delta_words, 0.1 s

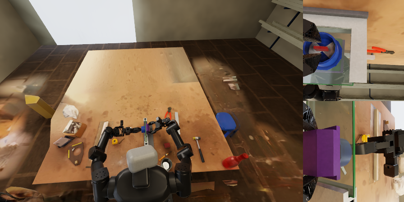R -49 1198 568, -86 51 -7, -8 0 100, 78. L -129 1192 557, 92 30 25, 29 -96 7, 20. Camera 1307, 0 78 63, 100 1 0

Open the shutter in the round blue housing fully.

R close 11 L right 10 down 5 away 2 tipaway 0 close 1
